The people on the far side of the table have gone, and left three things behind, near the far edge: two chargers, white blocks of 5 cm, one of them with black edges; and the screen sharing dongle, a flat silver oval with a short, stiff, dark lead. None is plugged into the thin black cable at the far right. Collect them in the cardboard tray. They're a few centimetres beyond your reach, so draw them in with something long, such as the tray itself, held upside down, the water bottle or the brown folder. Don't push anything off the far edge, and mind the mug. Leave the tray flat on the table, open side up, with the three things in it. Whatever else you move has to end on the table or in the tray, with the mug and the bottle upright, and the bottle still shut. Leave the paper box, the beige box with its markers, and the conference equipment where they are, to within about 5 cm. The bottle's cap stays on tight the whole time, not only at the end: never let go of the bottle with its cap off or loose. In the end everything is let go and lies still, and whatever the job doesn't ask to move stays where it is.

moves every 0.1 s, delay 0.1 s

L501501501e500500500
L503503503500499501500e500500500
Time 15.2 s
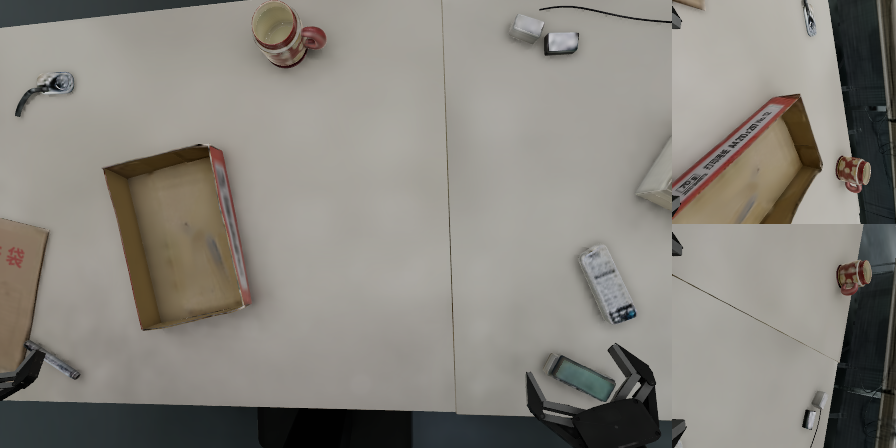C598 R563637206469559574592500538107e533618097 L347641202530559575594497465107e372609087

L506507506501498501500e500499499
L511511509501497501500e501499498
L515514510501496501500e501498498
L519515511501495501500e501498498
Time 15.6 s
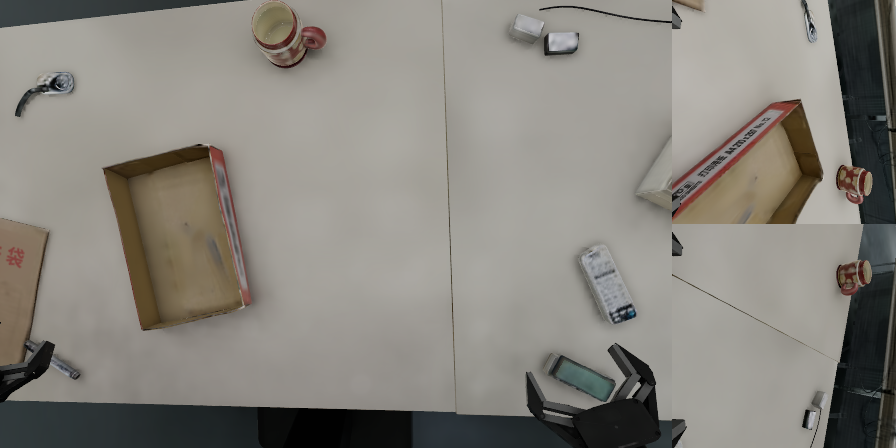C598 R563637206469559574592500538107e533618097 L349644205525559577595500470107e372609086

L522517511500494501500e501497497
L525517510500493501500e501497497
L528517507501493501500e502497496
L529517504501492501500e503496495
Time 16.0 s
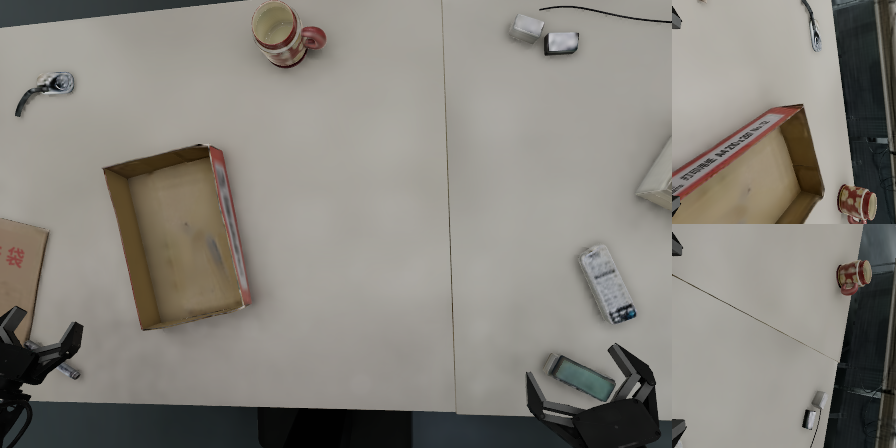C598 R563637206469559574592500538107e533618097 L356650210514558580598503481107e372608085

L530517501500491501500e502496495
L531516498499491500500e502496496
L531514495499491500500e502496496
L529512491498491500500e502496495
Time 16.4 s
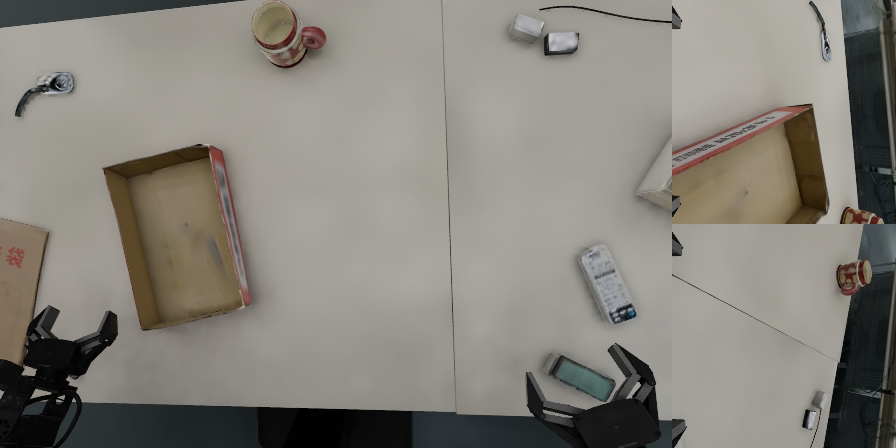C598 R563637206469559574592500538107e533618097 L366657211500558581600506496107e374607083

L528510488498490499500e503495495
L525509486497490499500e503495495
L523507485497492499500e502496496
L520505485497493500500e502496496
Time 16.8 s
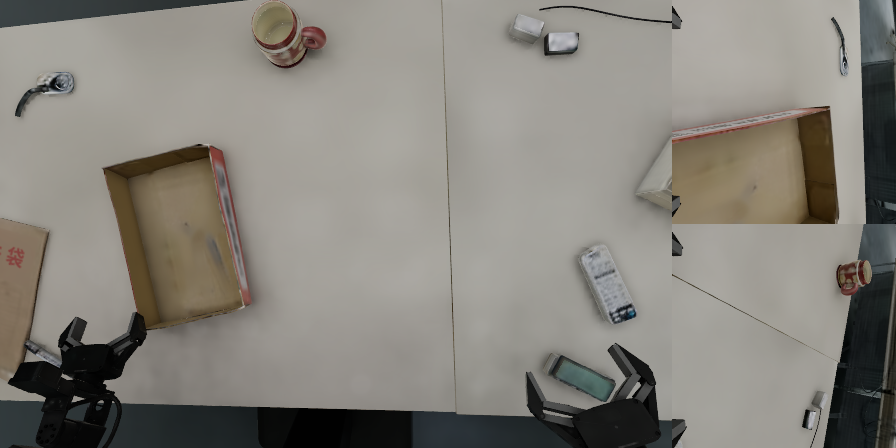C598 R563637206469559574592500538107e533618097 L375661206487561578599506512107e375605082

L517504485497493500500e502496496
L515503487497494499500e501497497
L511502490498496499500e501497498
L507500494e500498498
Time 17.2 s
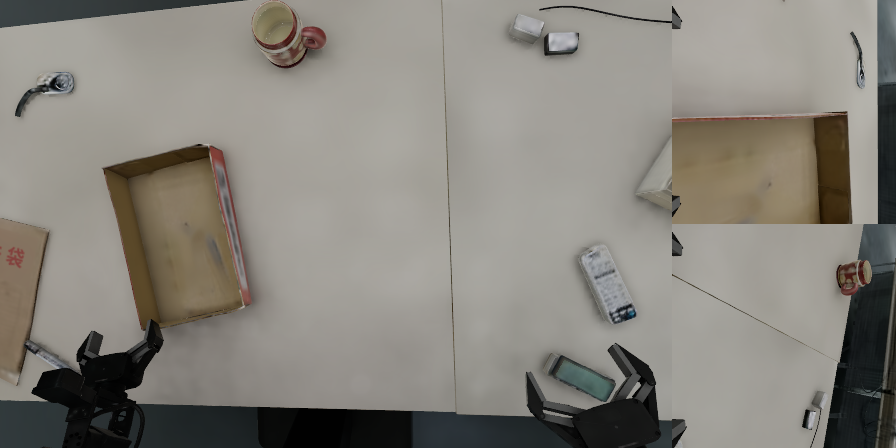C598 R563637206469559574592500538107e533618097 L380663201479564574597507522107e376604080

L504500498e500499499
hold
hold
hold
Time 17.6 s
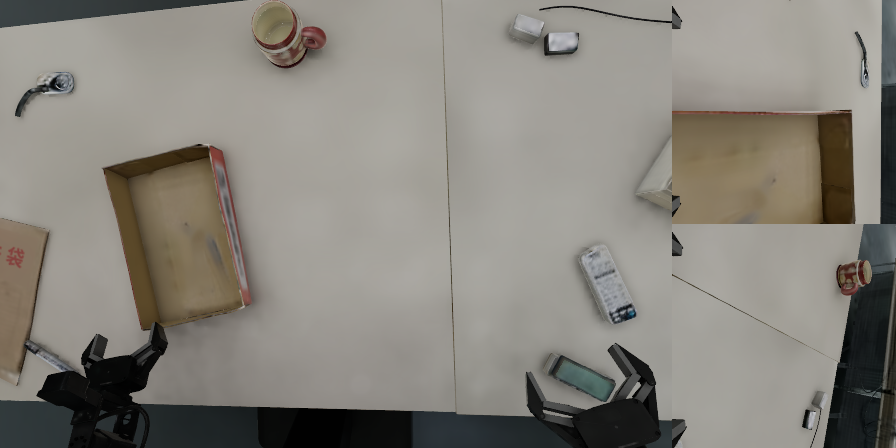C598 R563637206469559574592500538107e533618097 L382663200479565573597507522107e376604080

hold
L499503504500500500486
L498507507500500500485
L497510509500500500474
L498511509500500500482e489508512
L498511509500500500476e488507512
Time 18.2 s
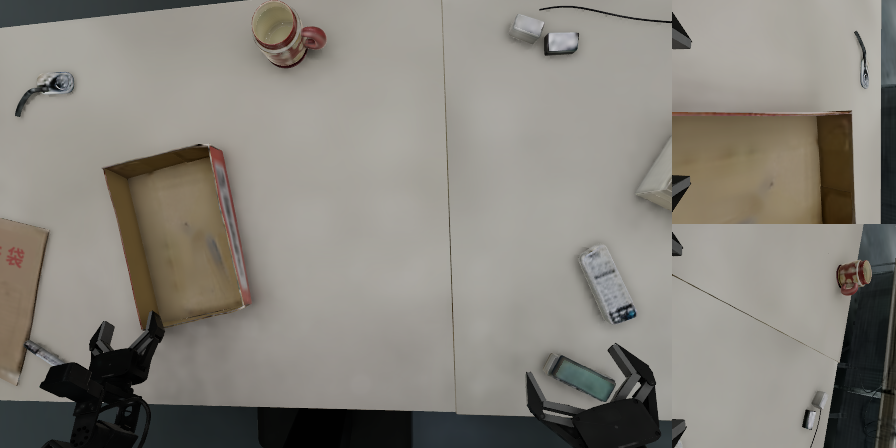C598 R563637206469559574592500538107e533618097 L381665202478564574597507523085e375606082

L498511509500501500484
L497510509500500500475
L497510509499500500483
L498511508499500500475
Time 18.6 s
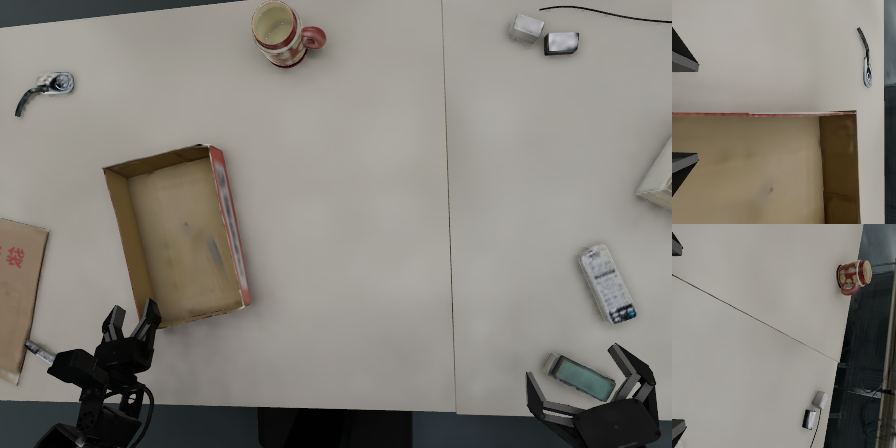C598 R563637206469559574592500538107e533618097 L379669206478564574597507522057e373609086

L498511509500500500483
L498510508500500500489
L498508507
L499507506
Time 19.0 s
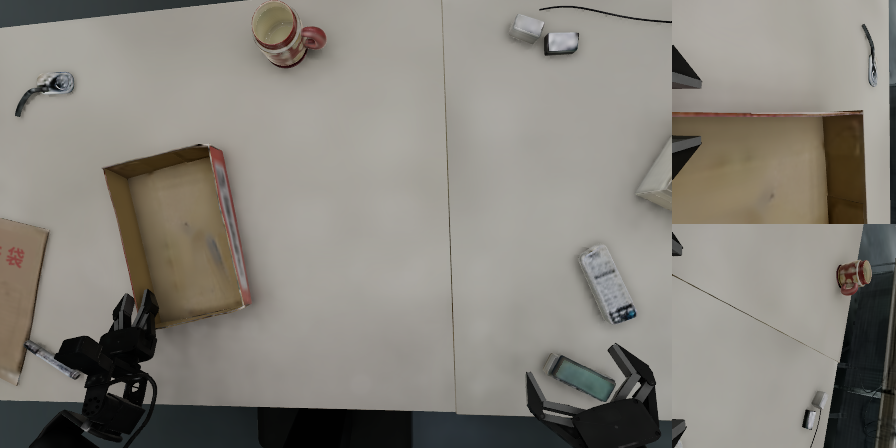C598 R563637206469559574592500538107e533618097 L378673209478565573597507522036e373613090

L499506505
L499504503500500500464e495501504
L500502501500500500464e495499502
L500501500500500500476
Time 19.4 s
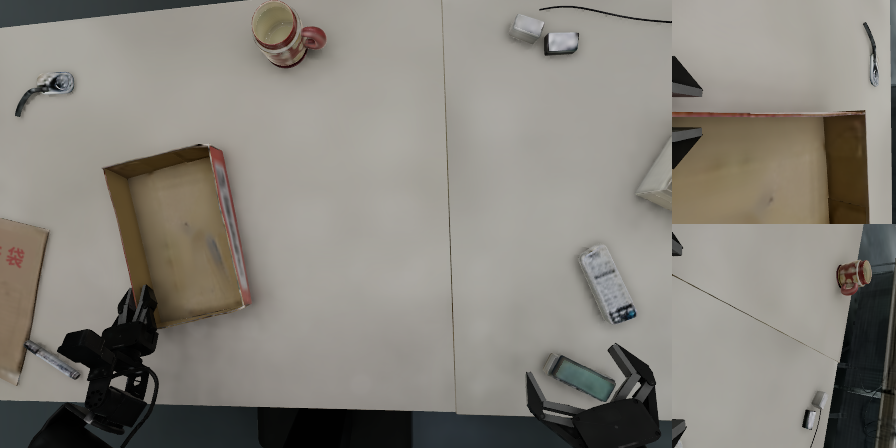C598 R563637206469559574592500538107e533618097 L378675211478564573597507522014e372614091

L500501499500500500495
hold
hold
L500495499
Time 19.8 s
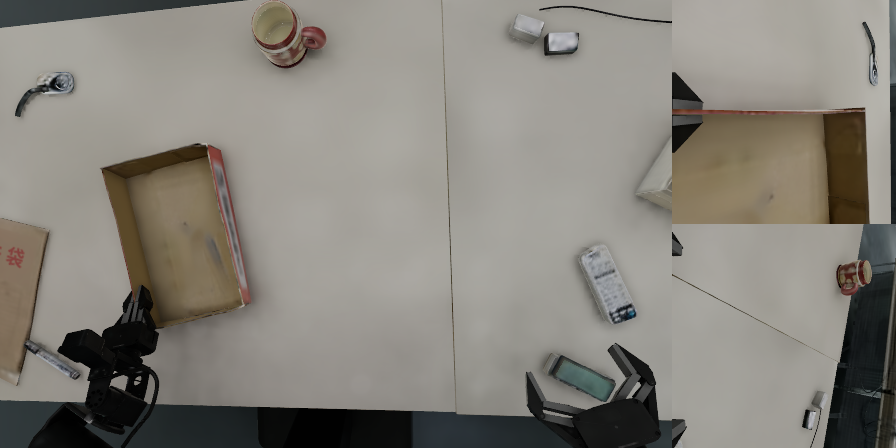C598 R563637206469559574592500538107e533618097 L378675211478564574597507522005e371614091

L500489499
L500485501
L499484504
L499483506
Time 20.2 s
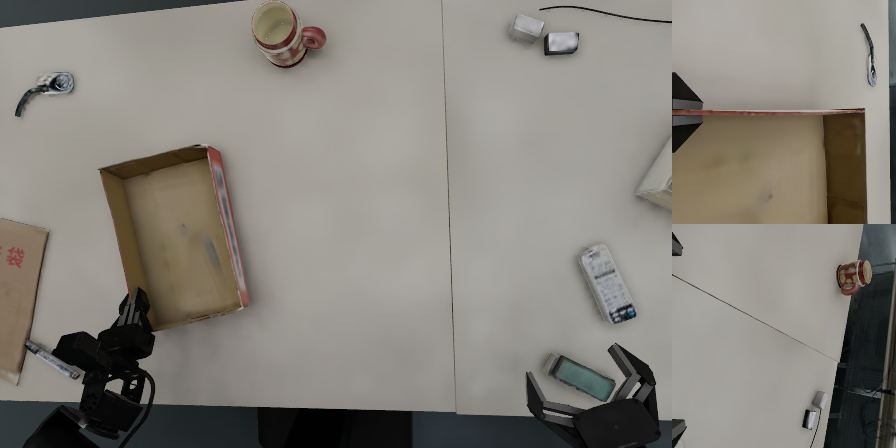C598 R563637206469559574592500538107e533618097 L378672210478565573597508522005e371613091

L499483507
L499483509
L499483509
L499488507
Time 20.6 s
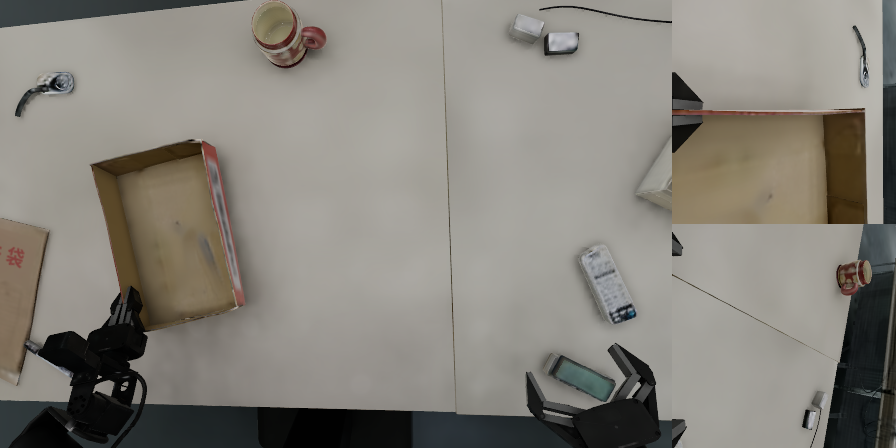C598 R563637206469559574592500538107e533618097 L378667212478565572597508522005e370614092

L500493505
L500497502
L501497502
L501497501
L501497501
L501498501
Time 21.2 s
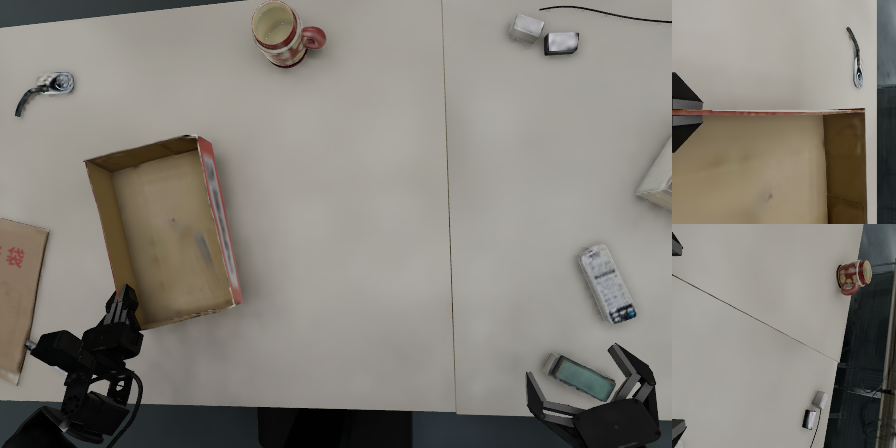C598 R563637206469559574592500538107e533618097 L377665213478565573597508522005e370615093

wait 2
L500498503501501500496e500501501
L500495509502502502496e502505505
L498490518504504506496e504510510
L499485527506505508496e507515515
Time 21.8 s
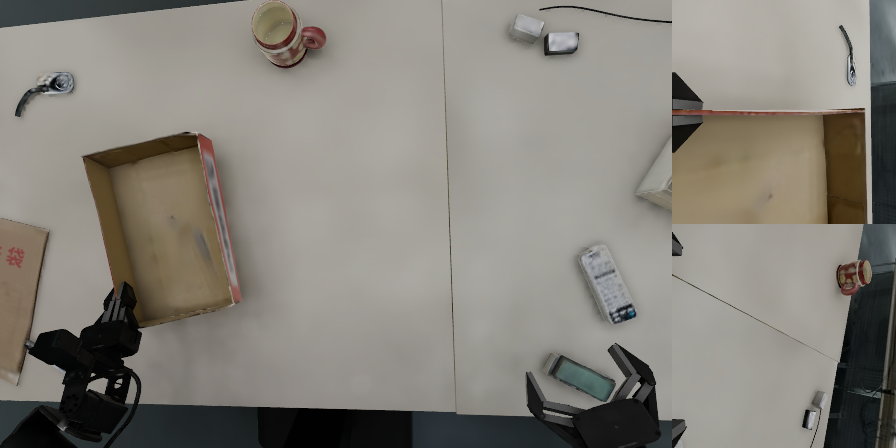C598 R563637206469559574592500538107e533618097 L377663216478563575597510520005e371616095

L498481533507506510496e509519520
L497478536507506511496e511521525
L494475538506504512496e512522529
L491471538506503513496e513522532
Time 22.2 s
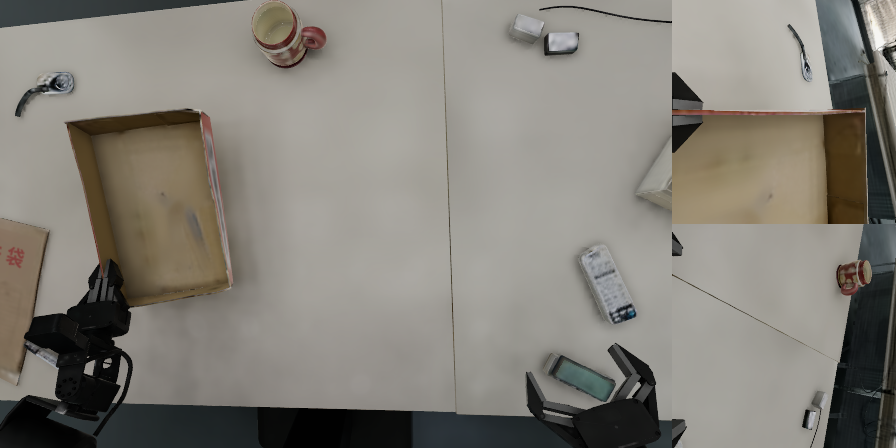C598 R563637206469559574592500538107e533618097 L375655229476552582596524513005e374623103

L488467538506502513496e513520534
L486466534505500512496e513518535
L485464530505498511496e512515535
L486465526505497509496e512513533
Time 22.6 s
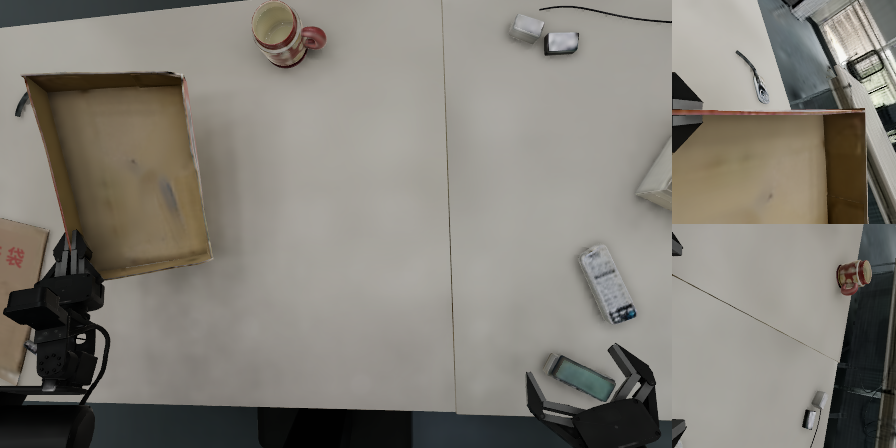C598 R563637206469559574592500538107e533618097 L368641243468541585590542514005e378630116

L487469521504496507496e511510530
L488474515503496505496e509507526
L491480511502497503496e506505520
L495488506e504503512
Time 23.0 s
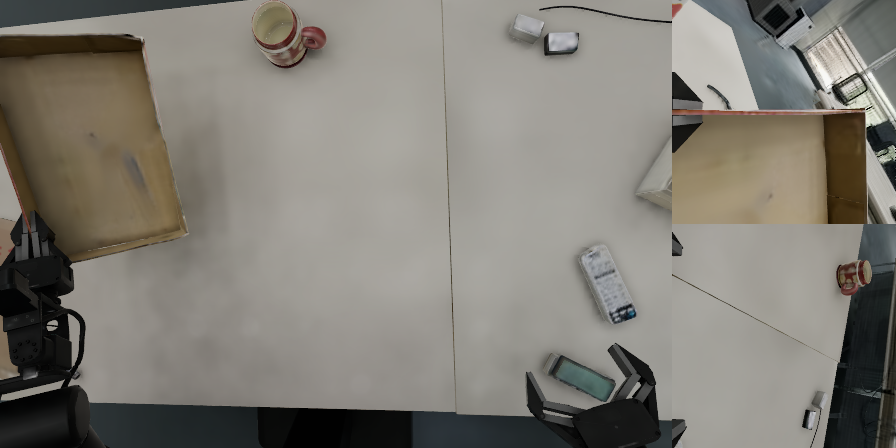C598 R563637206469559574592500538107e533618097 L363629250460533585584550520005e381634126

L499496503e502501505
hold
hold
hold
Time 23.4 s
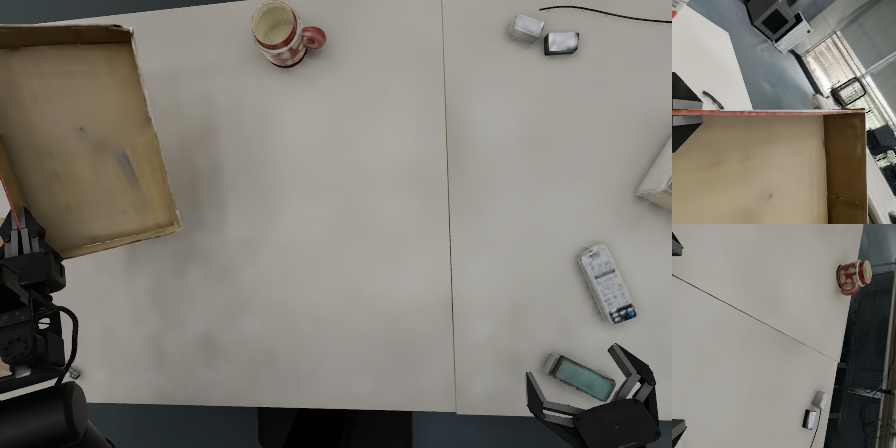C598 R563637206469559574592500538107e533618097 L362627251459533585584550521005e382635129

hold
L499501500500499501496e501500500
L496500502500499503496e500500501
L493499505500499505496e499500503
L491497507501499507496e497500505
L489496509501499510496e495499507
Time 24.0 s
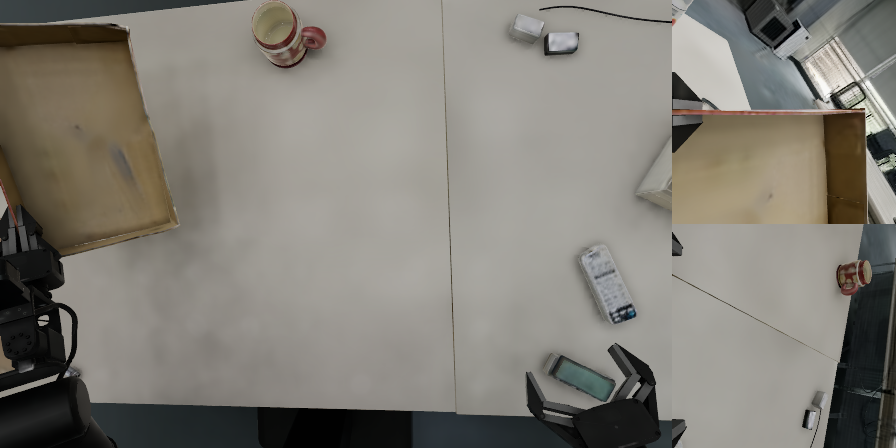C598 R563637206469559574592500538107e533618097 L360627252456531585581554523005e382635130

L486494511500499513496e493499509
L486493514499499516496e492499512
L486490516500499518496e492498513
L487489517500500520496e491498512
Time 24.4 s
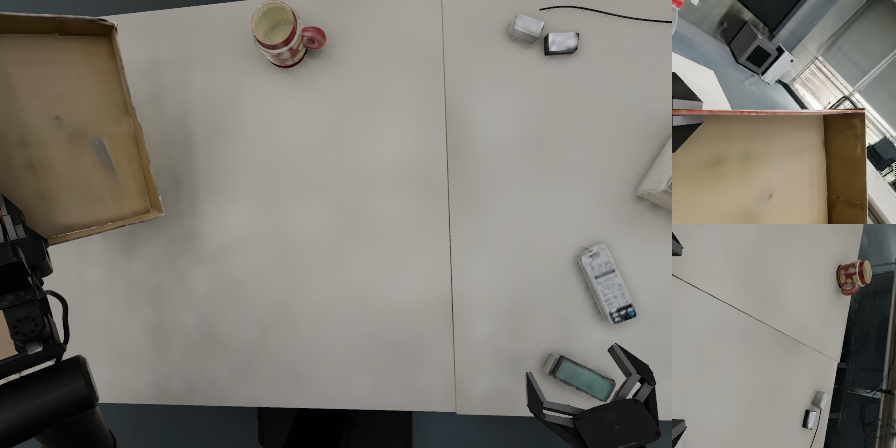C598 R563637206469559574592500538107e533618097 L354624256449521583568569524005e379634134

L488488517499500522496e490497513
L490487519498500524496e490497515
L494485520497501526496e490496516
L497485521497501528496e489496516
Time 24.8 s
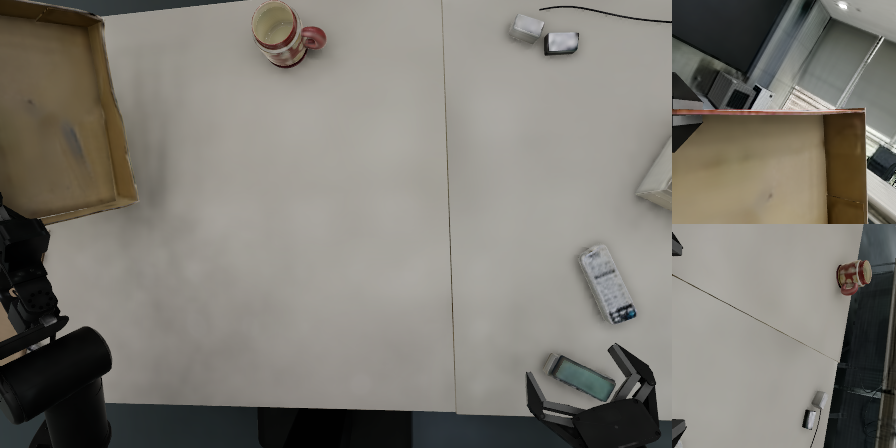C598 R563637206469559574592500538107e533618097 L349618263445506583542588522005e375633139

L501486522496502530496e488495516
L504488523495502531496e488494516
L506490522494502532496e488494516
L509494523493502533496e488493516
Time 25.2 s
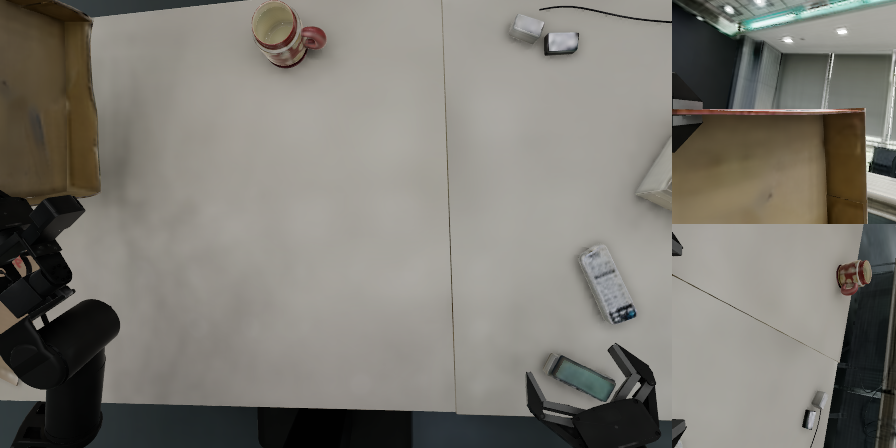C598 R563637206469559574592500538107e533618097 L349612272448489585501599514005e371631145

L510498523492501534496e488492516
L510503522491501534496e489492515
L510507521490501534496e489492514
L507511520490500533496e489491514
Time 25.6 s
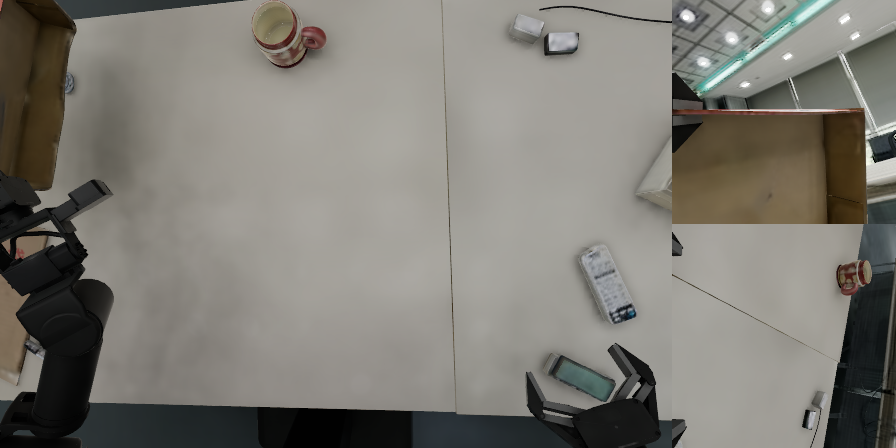C598 R563637206469559574592500538107e533618097 L354612282460477589449586500005e366628151

L505514519490499532496e489491514
L502517517490499532496e489491513
L498519515490499531496e490491511
L494521514490497529496e491491511
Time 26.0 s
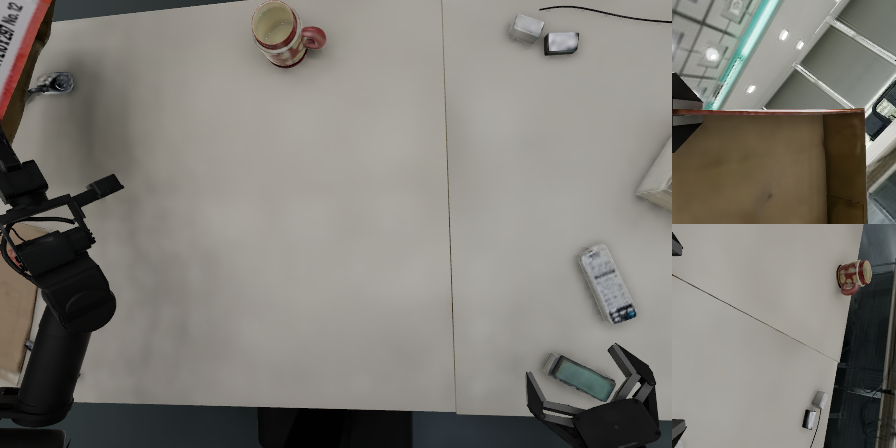C598 R563637206469559574592500538107e533618097 L356619289470475592417554488004e361624156

L491520512491497527496e492491510
L490519510492498525496e492492509
L487518507493497522496e493492507
L487516506493497520496e494493506
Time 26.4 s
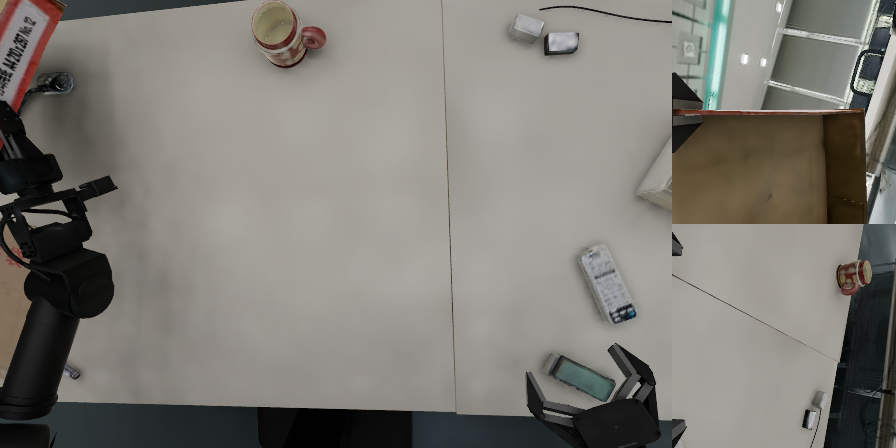C598 R563637206469559574592500538107e533618097 L353626293475477594405523480004e359622159

L488513505494497517496e495494505
L488510503496497513496e496495504
L491507502497498509496e497496503
L494504501498499506496e497498502
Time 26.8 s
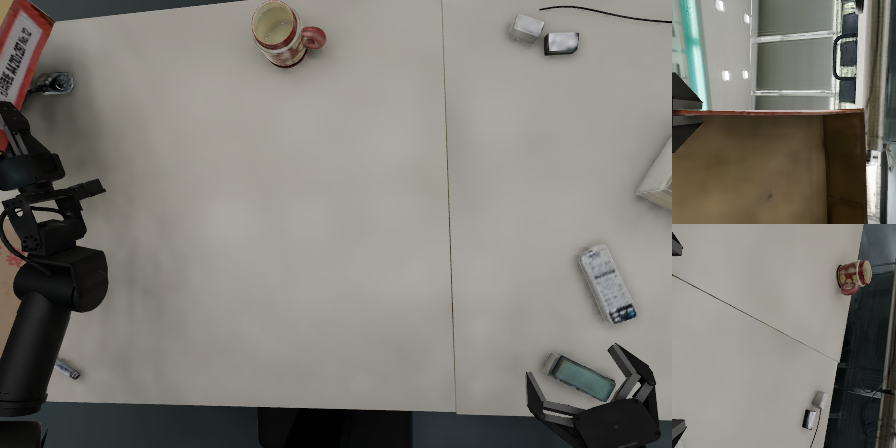C598 R563637206469559574592500538107e533618097 L349632294476480595403500475004e357620161

L497500500e499499501
hold
hold
hold
